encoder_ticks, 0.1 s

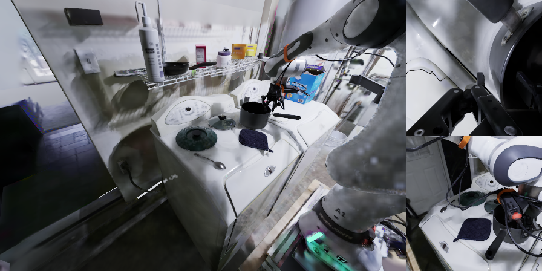R joints -41 18 4 -107 -1 125 3, 506 -370 100, 1 1 -100, 62 78 1, 43. Camera 79 477 499, 65 -49 -58, -59 -81 1
1585,2254,2099,832,2034,3472,2087,43

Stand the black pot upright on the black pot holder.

1588,2255,2096,811,2029,3495,2096,43
